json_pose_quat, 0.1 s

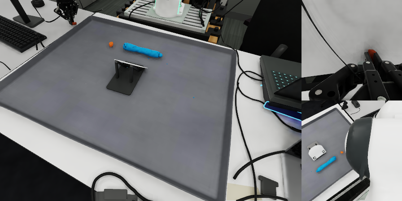R 366 -411 6, -2 -18 -98, -99 13 -1, 10. Camera 899 309 418, -51 -23 -83, -43 90 2
{"arm": {"position": [0.366, -0.411, 0.006], "rotation": [0.067, 0.656, -0.749, 0.063], "gripper": 0.010}}

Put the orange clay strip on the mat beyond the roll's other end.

{"arm": {"position": [0.364, -0.401, 0.047], "rotation": [0.067, 0.658, -0.747, 0.060], "gripper": 0.000}}
